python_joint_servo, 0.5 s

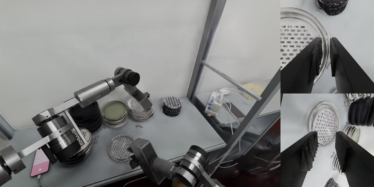R joints 147 -96 -110 -96 4 74 -80, 556 37 77, 57 49 -65, 49 43 76, 29. L joints -22 102 -49 -10 -51 63 12, 797 -29 119, 27 -37 -89, -81 -58 0, 13. Base. Camera 252 2 643, 79 0 -62, 0 -100 0
right.servo_j([2.568, -1.676, -1.927, -1.671, 0.069, 1.296, -1.388])
right.gripper.move(0.029)
left.servo_j([-0.378, 1.787, -0.857, -0.174, -0.897, 1.099, 0.208])
left.gripper.move(0.013)
base.move(0.000, 0.000, 0.000)

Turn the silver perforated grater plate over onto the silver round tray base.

right.gripper.move(0.030)
left.servo_j([-0.379, 1.788, -0.857, -0.175, -0.897, 1.098, 0.213])
left.gripper.move(0.000)
